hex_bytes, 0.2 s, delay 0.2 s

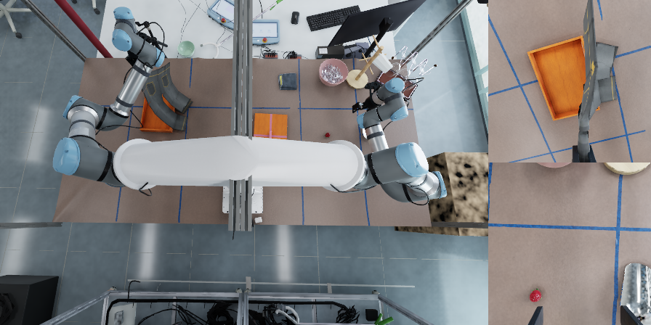R 683 1350 633, -9 100 3, 99 9 4, 87. L -570 1158 781, -10 95 -29, 95 0 -32, 12. Camera 1576, -1 97 23, 100 1 0

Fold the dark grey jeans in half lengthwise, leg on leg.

8008008008008008000147376926877BC786761FFF
